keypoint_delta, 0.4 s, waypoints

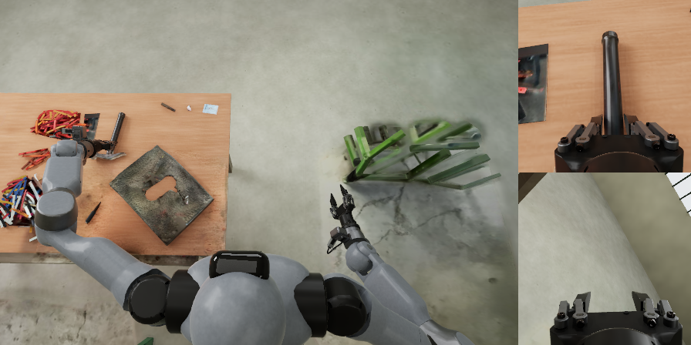R 288 1126 362, -9 38 92, 48 -79 38, 58. L -672 1171 609, 6 82 57, 100 0 -10, 30. Camera 1190, -2 93 37, 100 2 0

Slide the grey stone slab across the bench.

R455518502484478508460473500 L502458489554502492443501503
